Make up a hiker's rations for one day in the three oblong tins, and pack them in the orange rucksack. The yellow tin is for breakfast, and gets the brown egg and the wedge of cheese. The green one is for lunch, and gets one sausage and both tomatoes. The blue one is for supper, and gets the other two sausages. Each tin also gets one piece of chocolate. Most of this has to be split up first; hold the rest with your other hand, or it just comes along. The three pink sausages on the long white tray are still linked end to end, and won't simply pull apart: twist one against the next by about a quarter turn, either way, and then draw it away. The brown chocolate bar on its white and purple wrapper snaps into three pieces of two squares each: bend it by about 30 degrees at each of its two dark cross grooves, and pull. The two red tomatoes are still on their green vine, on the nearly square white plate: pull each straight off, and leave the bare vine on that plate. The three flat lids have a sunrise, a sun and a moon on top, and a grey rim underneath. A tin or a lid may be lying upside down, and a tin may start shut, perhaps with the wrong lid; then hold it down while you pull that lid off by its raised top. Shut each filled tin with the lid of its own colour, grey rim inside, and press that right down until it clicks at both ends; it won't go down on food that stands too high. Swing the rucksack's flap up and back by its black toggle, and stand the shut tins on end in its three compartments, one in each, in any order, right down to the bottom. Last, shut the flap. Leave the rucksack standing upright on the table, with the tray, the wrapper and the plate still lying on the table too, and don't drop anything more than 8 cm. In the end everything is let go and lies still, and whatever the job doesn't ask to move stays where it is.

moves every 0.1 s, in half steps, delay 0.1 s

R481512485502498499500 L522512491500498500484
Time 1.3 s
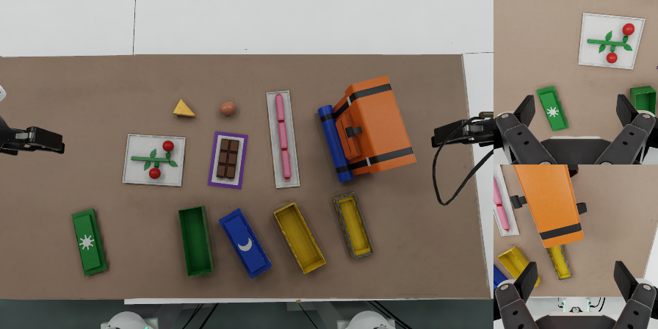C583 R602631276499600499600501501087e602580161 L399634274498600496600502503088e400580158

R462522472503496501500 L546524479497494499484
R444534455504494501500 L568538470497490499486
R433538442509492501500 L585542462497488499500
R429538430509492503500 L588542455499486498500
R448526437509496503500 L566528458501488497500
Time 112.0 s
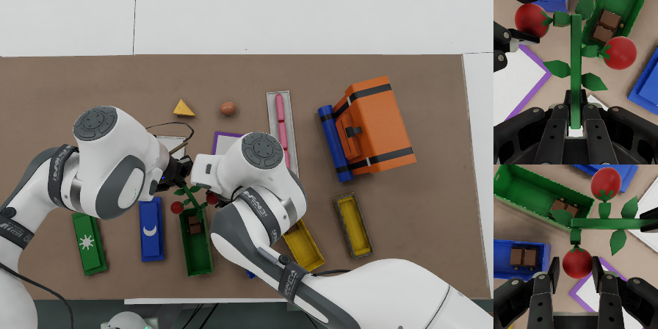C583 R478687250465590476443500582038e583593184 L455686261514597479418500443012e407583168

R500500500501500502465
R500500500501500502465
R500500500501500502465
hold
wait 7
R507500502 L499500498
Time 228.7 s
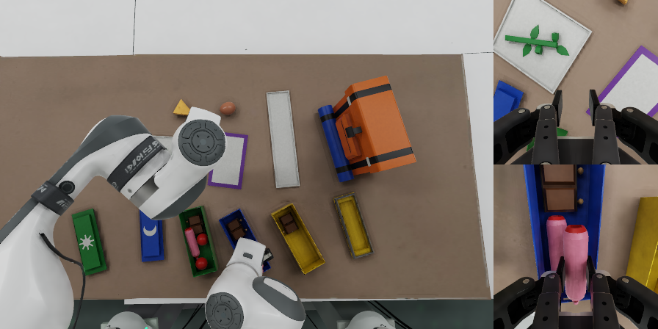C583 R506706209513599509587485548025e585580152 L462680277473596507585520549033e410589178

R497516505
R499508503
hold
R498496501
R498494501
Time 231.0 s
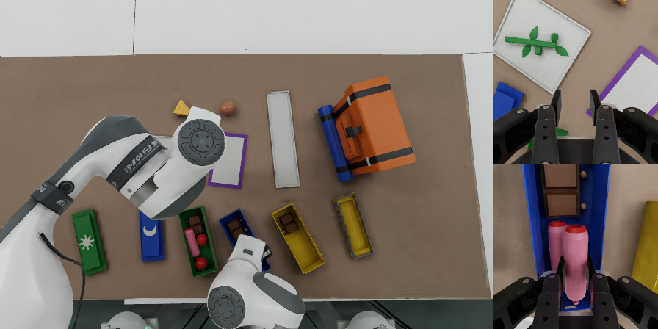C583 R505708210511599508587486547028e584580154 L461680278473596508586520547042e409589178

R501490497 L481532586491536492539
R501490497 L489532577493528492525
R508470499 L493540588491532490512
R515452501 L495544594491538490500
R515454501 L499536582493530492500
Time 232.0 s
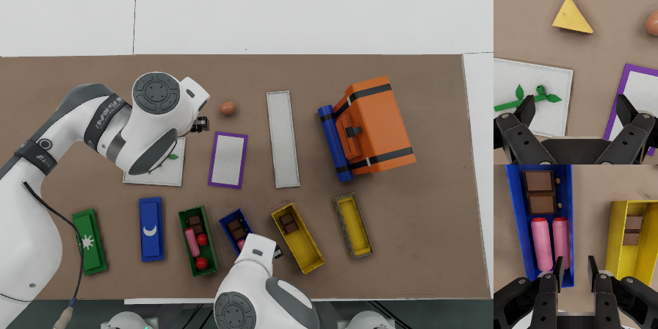C583 R513696214513599510587484547031e589578144 L455687298487599507599512505088e404598191

R591472527495498504500 L491550583494530494500
R571482517496498506500 L495544569495524497500
R571486517496498506500 L494548567495524497500
R573488518496498506500 L494552565495526497500
R581488524494498506500 L490556566493528498500
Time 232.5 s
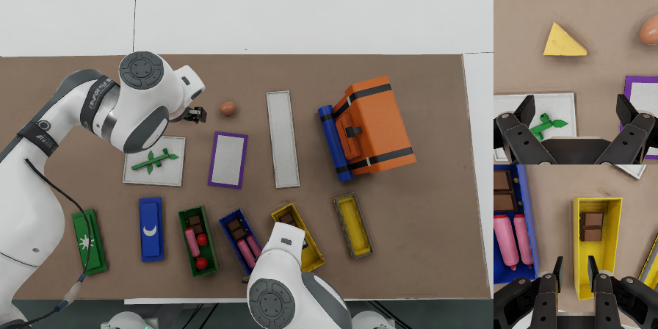C583 R527690220514599510587483546031e593577136 L453692308494600506599506487088e402606199

R567490518494498506500 L491552557494522500500
R569490520496498506500 L492560553494522500500
R571492519496498506500 L493566551494524500500
R581490524496498506500 L495572550494526500500
R567494518496498508500 L497564543494520502500
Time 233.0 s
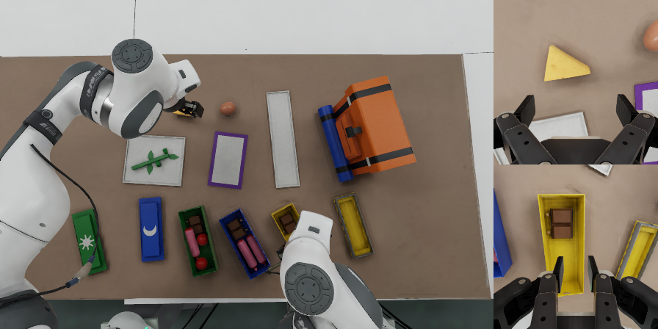C583 R541687226514599509587483546031e596577132 L451699315500600503595501470088e401614205

R570492522496498508500 L499564536495516504500
R573494523496496508500 L500564532495516504500
R582494526497496505500 L498564528496516506500
R567496520497496505500 L497556524497512505500
R571496523497496505500 L496546520498506507500
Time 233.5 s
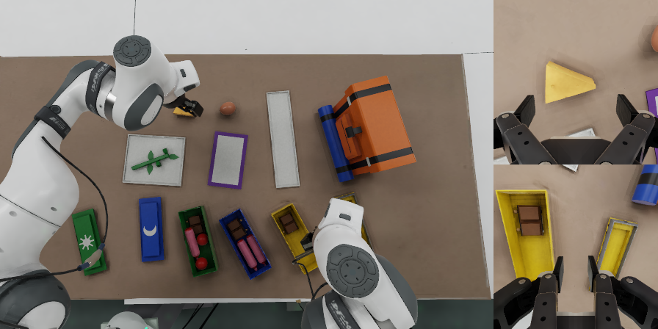C583 R554685231513599508587484546031e598577129 L451706319503600501591497459088e401621209

R576496526 L497536518498502507500
R586494533 L499528515499502509500
R574496527 L498526513499500509500
R576498528 L497526511499500509500
R579498529 L497528511499500509500
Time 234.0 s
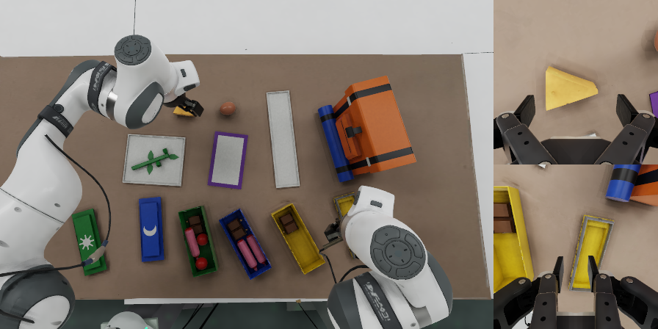C583 R567683237512599507588486546031e600577128 L451708320503600500590497457088e402624211

R589498534 L498526513500498506500
R575498530 L499516515
R576498534 L496504514
R577496538 L493492511
R584494546503494501500 L493488504
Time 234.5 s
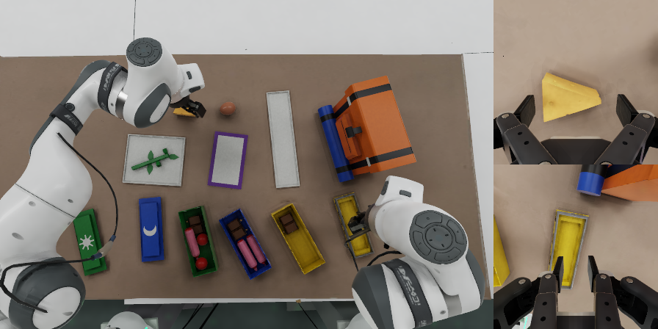C583 R581682241512599506588487546031e601577129 L451713321501600499590499456088e404628213

R570496541 L496490499
R571498544 L499494496
R575500549 L500496494
R585502555 L498496494
R571504551 L498496494
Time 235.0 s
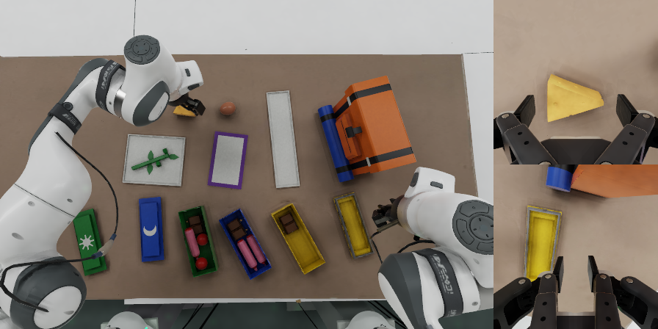C583 R595680246512599507588486546031e602577129 L451712322501600500591499457088e404628213

R574508554 L496496495
R571512557 L496498495
R571514557 L496500495
R566516556 L498500494
R551516549 L498502494
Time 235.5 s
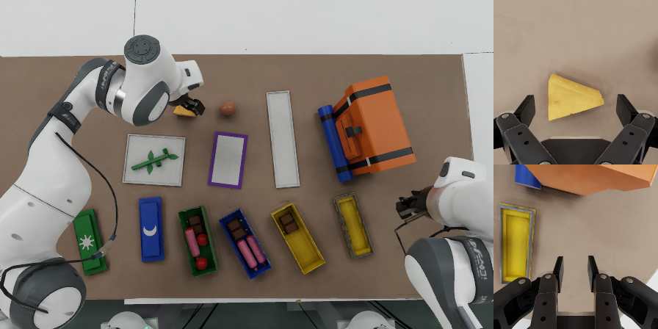C583 R608678251511599508588486546031e603577132 L451711322500600500590500457088e404628212

R544516545
R538516540
R538516538
R534516535
R534516535
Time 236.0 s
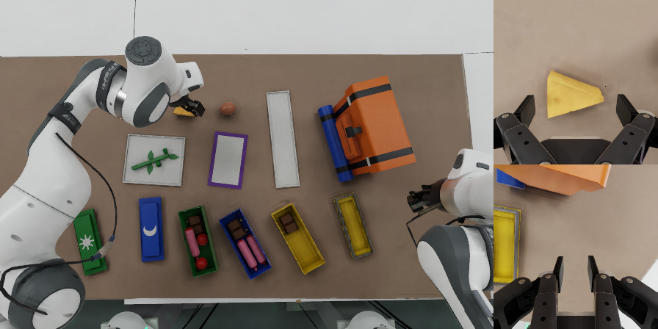C583 R614678254511599507588487546031e603577136 L451711321499600500590500457088e404627212

R532516534
R532516534
R532518534
R527518531
R522518529
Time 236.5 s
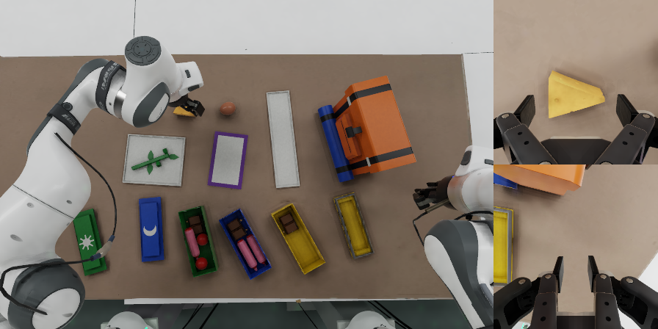C583 R617678256511599507588487546031e604577137 L450711321499600500590500457088e404627212

R517518526
R514518525 L504500499
R513516521 L504498499
R509514516 L504498499
R505506509
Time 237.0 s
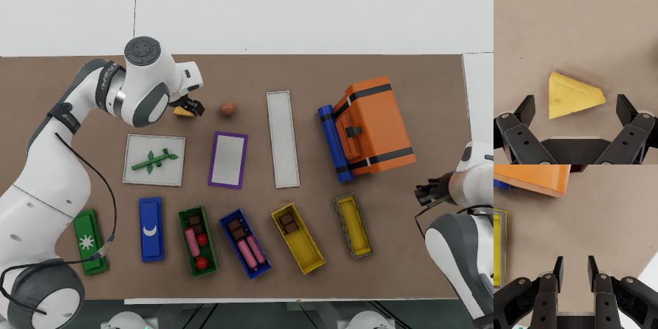C583 R619679258511599507587487547031e604577140 L450711322500600500590500457088e403627212

hold
R499496498
R498494494
R498496494
R498496494
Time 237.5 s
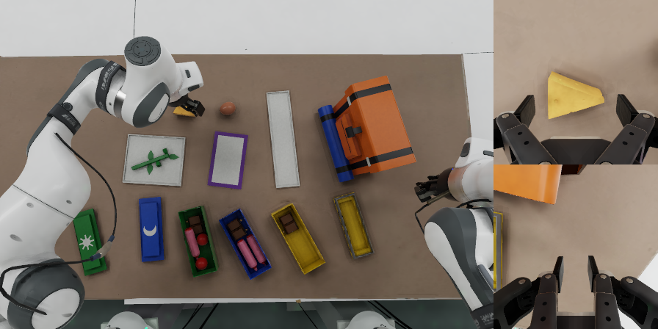C583 R620680260511599507587487548031e604577143 L451711321500600500590500457088e404627212

R498496494
R498496494
R498496494
R498496494
R498496494
R498496492
R498498492
R498502492
R498504492
R498504492
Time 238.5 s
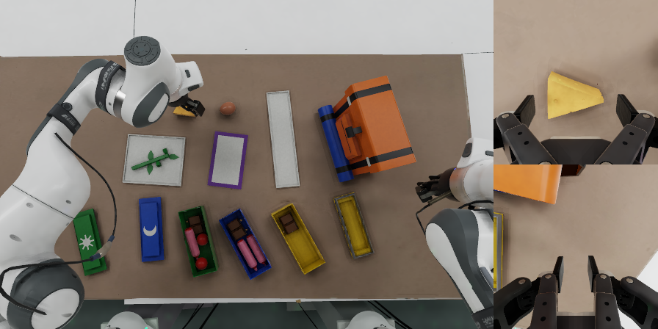C583 R620679260511599508587486548031e604577142 L451711321500600500590500457088e403627212

R498502494
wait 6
L499506498500502500500
L501512497500504500500
L501514497
L501518497
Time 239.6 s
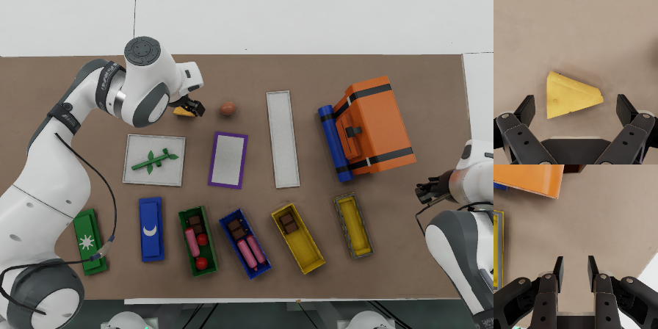C583 R620680259511599507587487548031e604577141 L451712321500600500590500457088e403627212

L502520499
L503522503
L502518506
L502514508
L501510510
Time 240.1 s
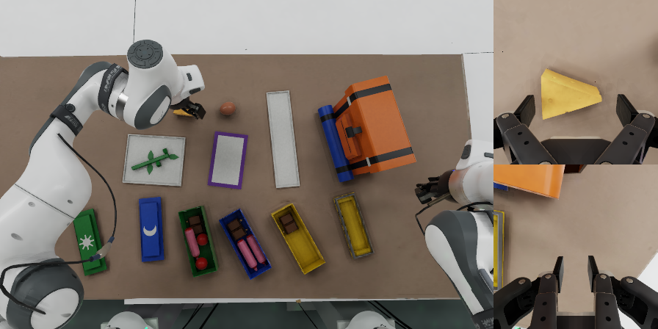C583 R620680259511599507587487548031e604577141 L451714320500600498590499457088e403627212

L501510510
L501510510
L501510508
L498508507
L497506505
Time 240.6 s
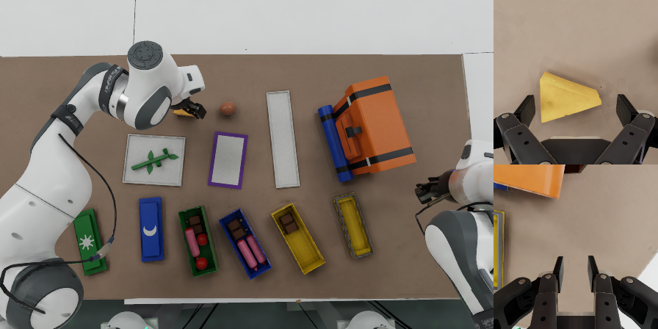C583 R620680259511599507587487548031e604577141 L452714320501600499590499456088e403627212

L497504505
hold
hold
hold
hold
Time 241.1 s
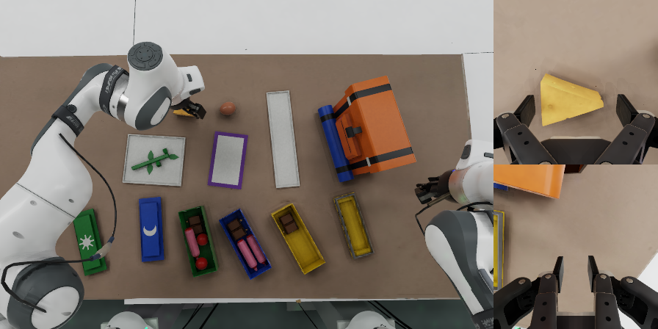C583 R619680259511599507587487548031e604577141 L451715321501600500590499456088e403627212

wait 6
R500474500 L499498503501502502460
R500446500 L501498502501502502460
R501418502 L500500500500502500460
R499400503 L502500499498500501460
R497394503 L499502498498500501460
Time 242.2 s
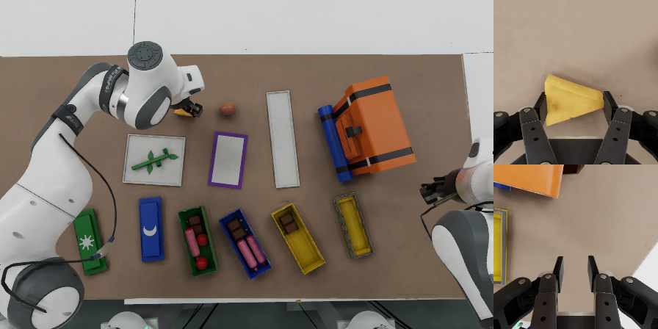C583 R620673259512599507587486547031e604577139 L451715321501600500589500455062e403627212

R496398501 L499500498498500501460
R495404504 L499500498498500501460
R495438504 L502484493
R496468506 L505470490
R494492506 L519450475500504500490
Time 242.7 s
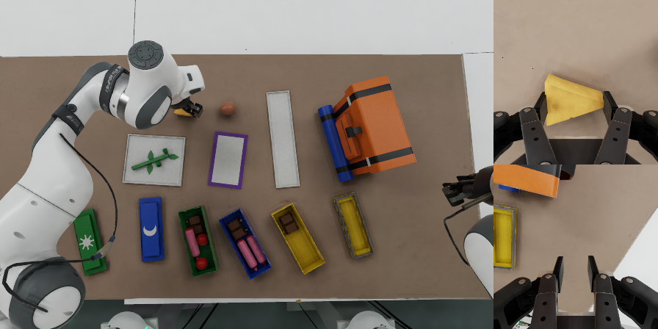C583 R620655258513599508588485546031e604577135 L451714321500600500589500455062e403627212

R494502506 L533432458500508500490
R494504506 L533430452500508500490
R494504506 L539432433498510501490
R494504506 L543442419498510501490
R496504506 L550448406496512501490
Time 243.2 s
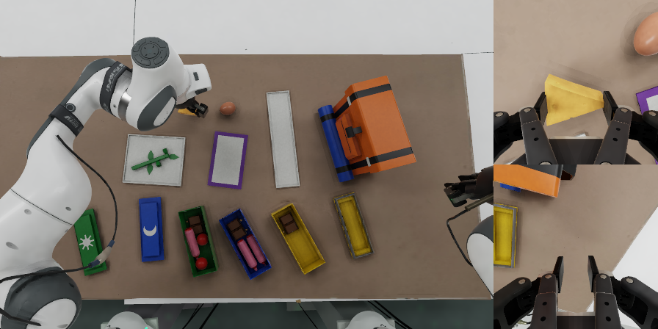C583 R620655258513599508587485547031e604577135 L458705318500600502587501451062e405623210

R498504507 L535464419496508499490
R500502506 L536468415495506497490
R502502506 L539474412497506497490
R502500506 L549474404497506497490
R503500503 L536478417
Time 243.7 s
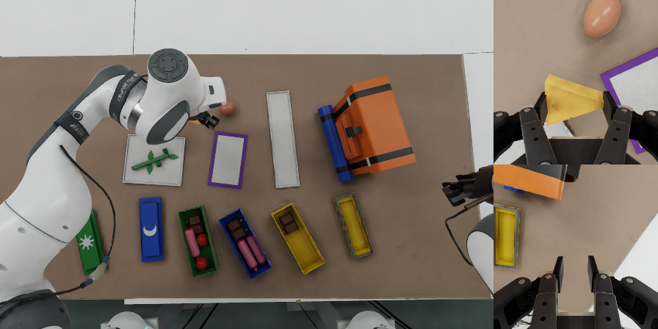C583 R619655259511599507587487548031e604577135 L467699308498600501582502443062e406615206

L537478412497504497490
L540478409497504497490
L548478402498506494490
L536482417
L533482414499502496490
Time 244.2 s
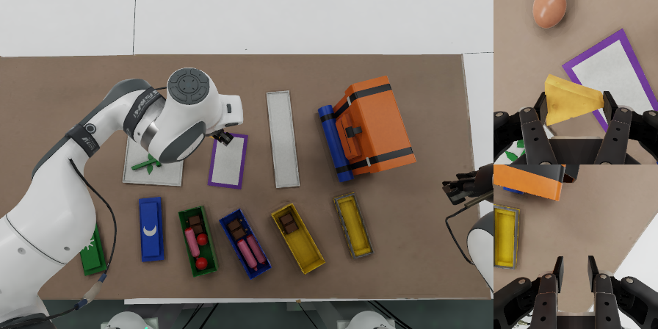C583 R619655259511599507587487548031e604577136 L477696296499600501578501437062e407609201

L534484409497502499490
L544484402497504497490
L534486416
L536488415499502498490
L537488412499502498490
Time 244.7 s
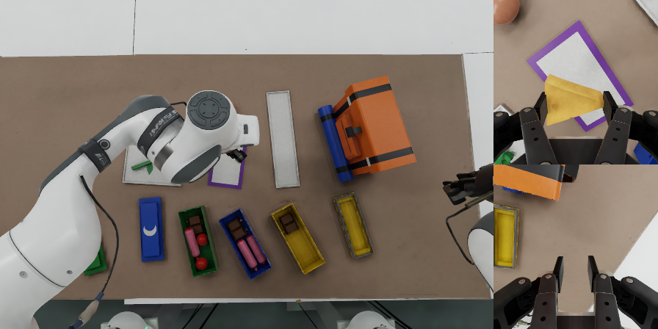C583 R619655259511599507587487548031e604577136 L486694285499600501573501432062e408604197

L547488403499504498490
L536490417
L536490415500502500490
L539490414498504501490
L545492406497504499490
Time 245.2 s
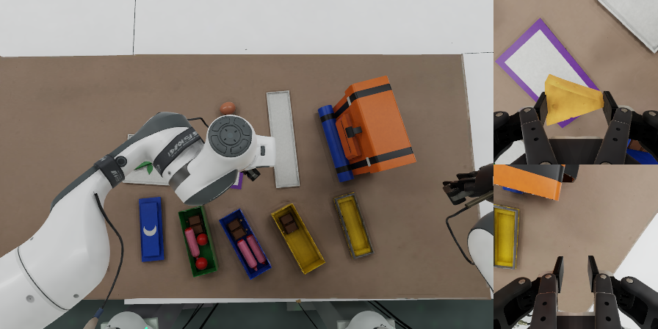C583 R619655259511599507587487548031e604577136 L495692274500600501569501427062e410600193

L535494419
L534494417499502498490
L536494415500502500490
L543494406500504500490
L531494421
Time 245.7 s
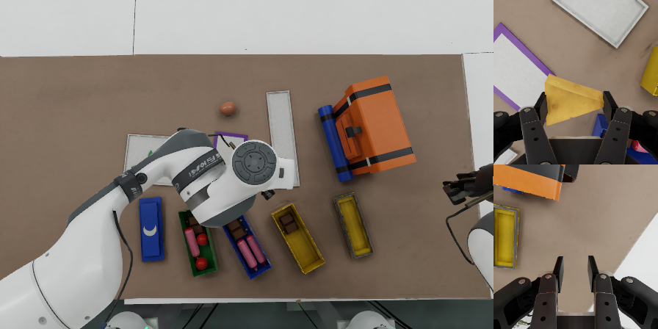C583 R619655259511599507587487548031e604577136 L505692263500600500563500423062e413598190

L534496417500502500490
L536498417499502498490
L542498409499504498490
L530500423
L531500421498502501490
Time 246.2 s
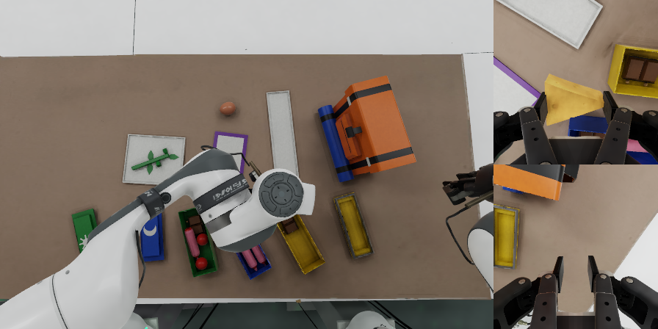C583 R619655259511599507587487548031e604577136 L516691251500600501558500418062e417597188

L532500418500502500490
L540502409500504500490
L530502423
L530506423500502500490
L532508424500504500490
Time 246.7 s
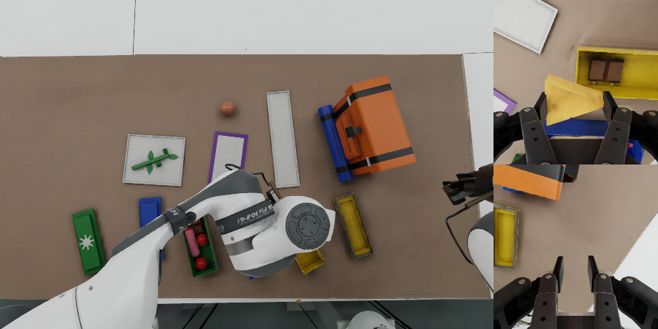C583 R619655259511599507587487548031e604577136 L525691239500600500552500415062e421597186

L539512418500504500490
L530510431
L532520431500502500490
L530526438500502500490
L530532442
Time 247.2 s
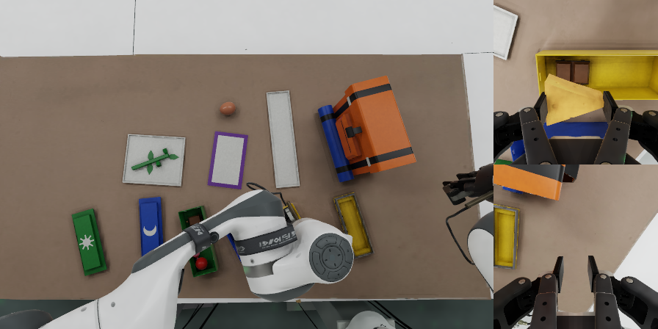C583 R619655259511599507587487548031e604577136 L533692228500600500547500412062e425597184

L528534449502500499490
L520530464
L515530470502498499490
L512526477
L508526480502498499490
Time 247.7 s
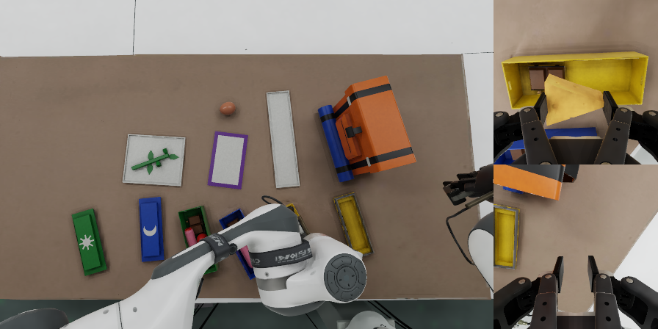C583 R619655259511599507587487548031e604577136 L539696220500600499544500410062e428598184

L508524480
L507522481
L507520481
L507520483
L506518486
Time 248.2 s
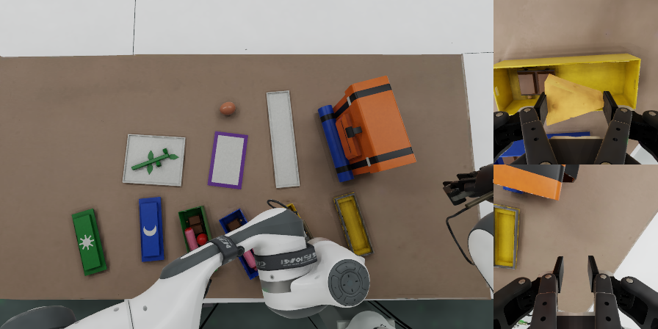C583 R619655259511599507587487548031e604577136 L541698217500600499543499410062e430600184

L503516489
L501512491
L498510494
L499508496
L499508496
L499508496
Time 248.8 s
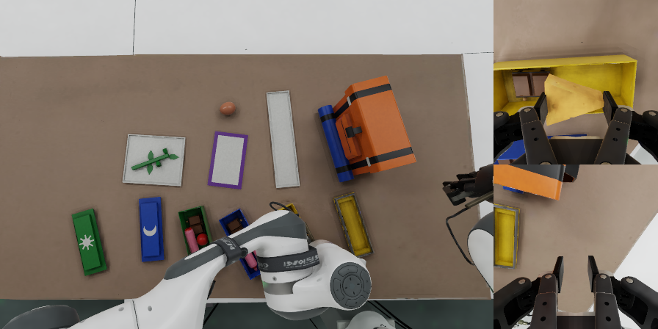C583 R619655259511599507587487548031e604577136 L542699216500600499543500410062e431600184

L498508494
L496508495
L494506496
L495502497
L496500499
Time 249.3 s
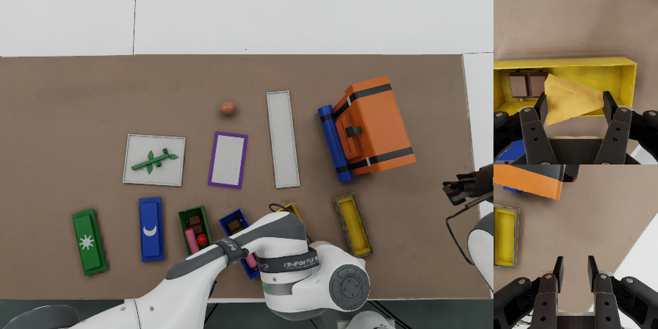C583 R619655259511599507587487548031e604577136 L542700215500600500545500411062e431600184

L496496501
L496496501
L496496501
L496496501
L496496501
L496496501
L496496501
L496496501
L496496501
L496498501
L496500501
hold
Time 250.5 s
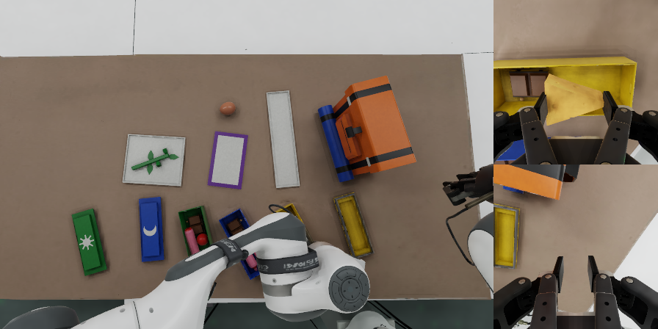C583 R619655259511599507587487548031e604577135 L542700216500600500545500411062e431600184

hold
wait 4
L499506496
L496514495
L496528495
L497538497
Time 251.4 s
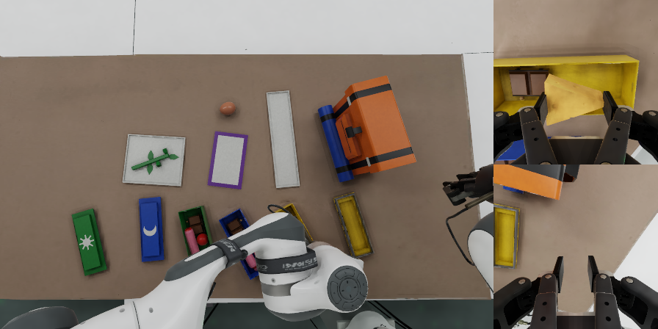C583 R619655259511599507587487548031e604577135 L541701215500600500545500411062e430600184

L498544501
L503548501
L506550500
L512552498
L515542495
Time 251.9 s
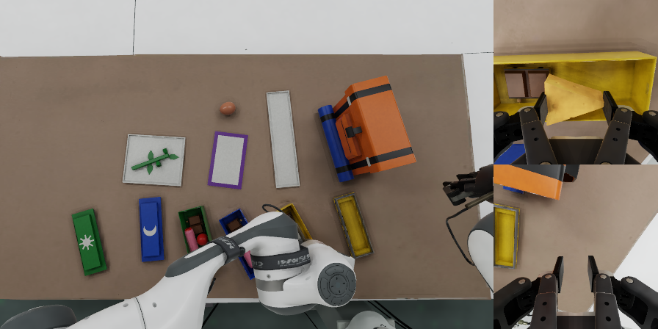C583 R619655259511599507587487548031e604577135 L539708216500600501545501411062e430600185

L515536500
L513530506
L510524511
L509520514
L509518514
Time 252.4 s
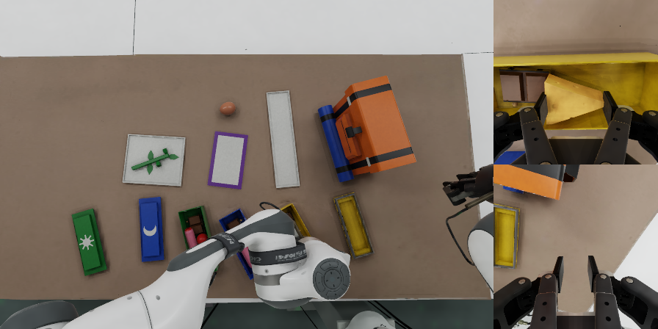C583 R619655259511599507587487548031e604577135 L538711217500600501545501411062e430601186

L507518515
L504518520
L503518522
L503518522
L504518518
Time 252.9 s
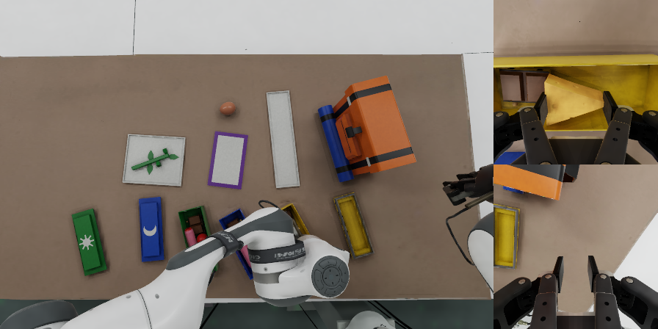C583 R619655259511599507587487548031e604577135 L538711219500600502546501411062e430601186

L506518513
L507518508496504501490
L509518508496504501490
L509518508496504501490
L508518506496504501490
L508518504
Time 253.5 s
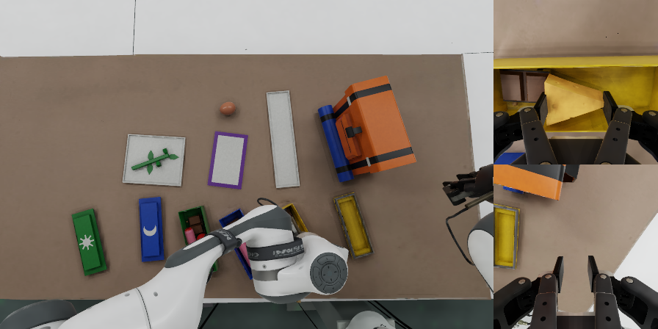C583 R619655259511599507587487548031e604577135 L537711220500600502546502411062e430601186

L507518502
L508518499
L508518499
L508518499496502501514
L508518499496502501510
L508518499496502501510
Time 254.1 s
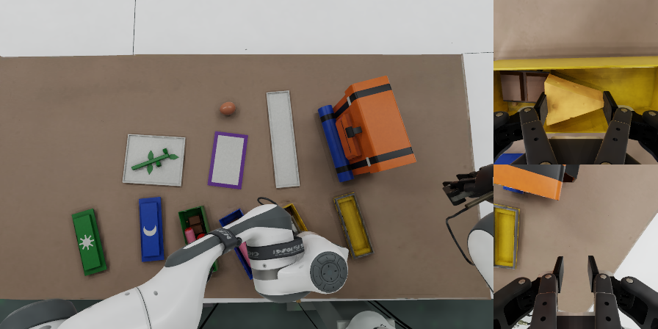C583 R619655259511599507587487548031e604577135 L537711220500600502546502411065e430602186

L508516499
L512506498
L507504496
L504504494
L504504494
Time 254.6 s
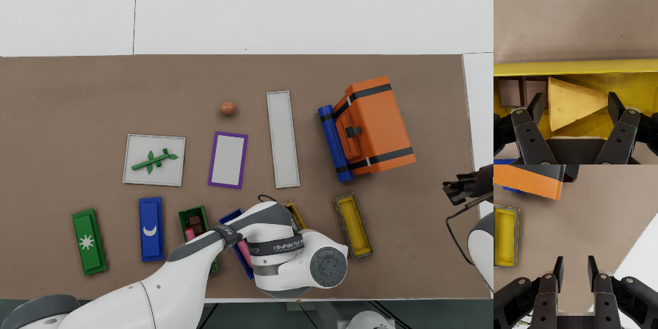C583 R619655259511599507587487548031e604577135 L538713221500600501545501411072e431603188

L504504494
L504504494
L504504494
L504502494
L504498494
L503480495
L503462495
L500434500
L497408503
L480392523499502496500
L462386539
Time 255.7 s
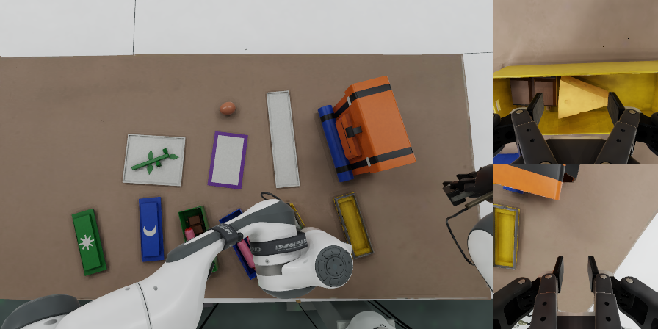C583 R619655259511599507587487548031e604577135 L538707224500600502544502410072e430602187

L446402555498502494500
L439422559
L441440557498502494500
L459456528
L461464529498502494500
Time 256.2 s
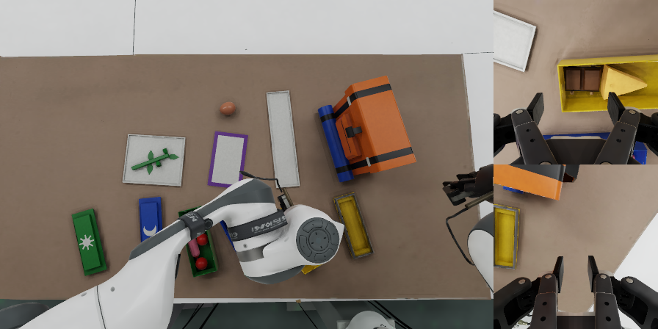C583 R619655259511599507587487548031e604577135 L530695238503600503543502410072e423598186

L462466533498502494500
L456466546499502492500
L465466534499500492500
L464468539499500492500
L464470543499500492500
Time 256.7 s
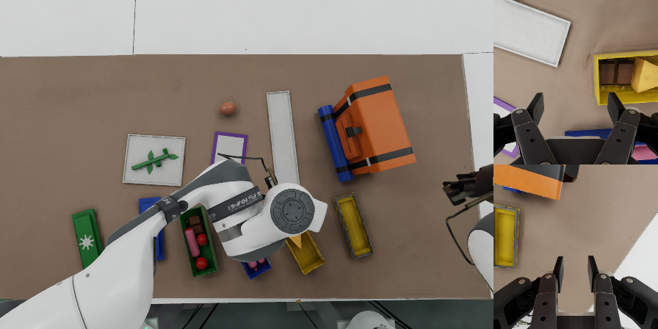C583 R619655259511599507587487548031e604577135 L522694250505600504541501409072e419598188

L460470553499502492500
L469472540499502492500
L468474544499500492500
L469478548499500490500
L467480559499502490500
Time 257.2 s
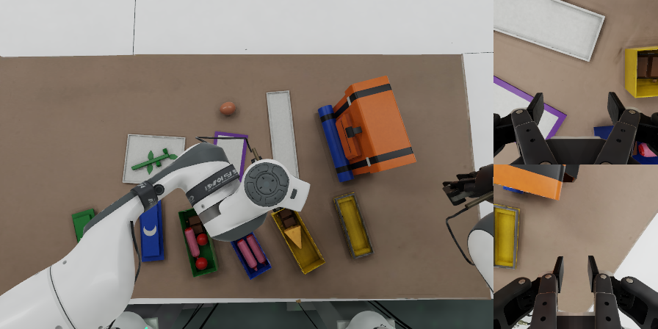C583 R619655259511599507587487548031e604577135 L514692261507600505540502408072e415598189

L476482543499502490500
L477486547496502489500
L479488551496502489500
L474490563498502486500
L484490549498500486500
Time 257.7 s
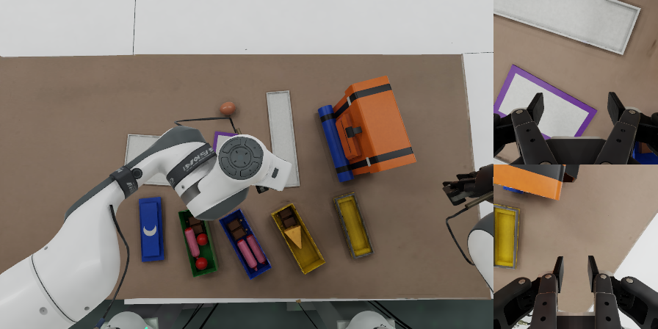C583 R619655259511599507587487548031e604577135 L505692273509599507538503408072e412599192

L485492551498500486500
L484492554496502487500
L479490566498502486500
L487488550498502488500
L486490553498502488500
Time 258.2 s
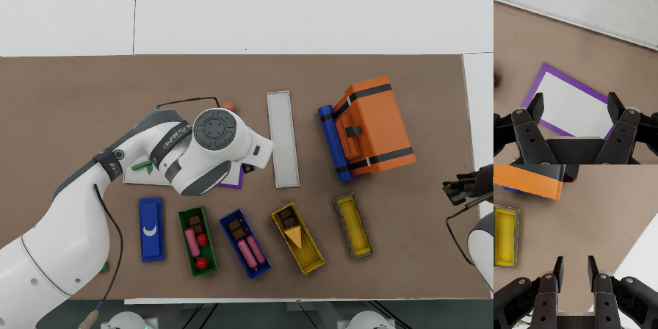C583 R619655259511599507587487548031e604577135 L498694286512599508537503407072e409603196

L485492557498502488500
L478494568498502486500
L486492555498502488500
L485496557498502486500
L485498559498502488500
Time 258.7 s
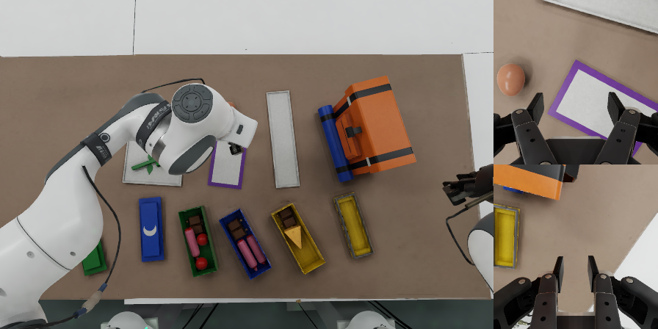C583 R619655259511599507587487548031e604577135 L491696298515598509536503407072e407609201

L480498569498502488500
L488494554498502488500
L491502556498502488500
L496506552499502490500
L495506550499502490500
